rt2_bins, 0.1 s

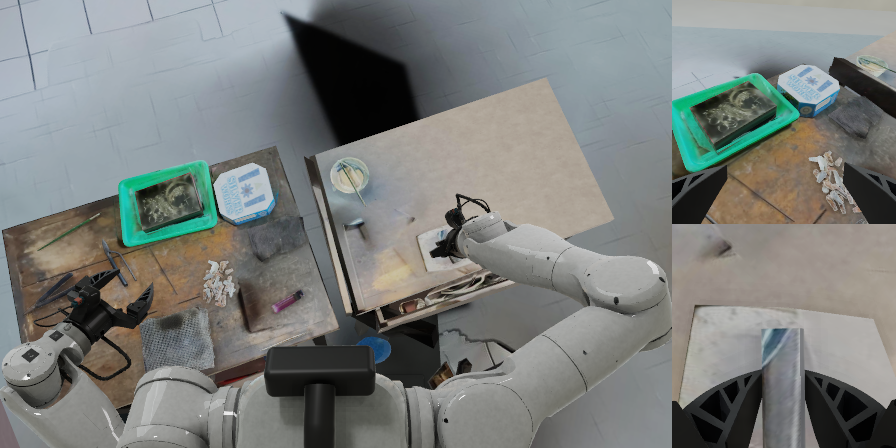R 381 -297 18, 25 11 -96, 39 -92 0, 25. L 260 404 196, 75 -34 -57, -38 -92 4, 90. Camera 39 -23 1246, 31 1 -95, 0 -100 -1

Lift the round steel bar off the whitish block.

0 128 128 128 128 128 128 255 128 128 128 128 128 128 0
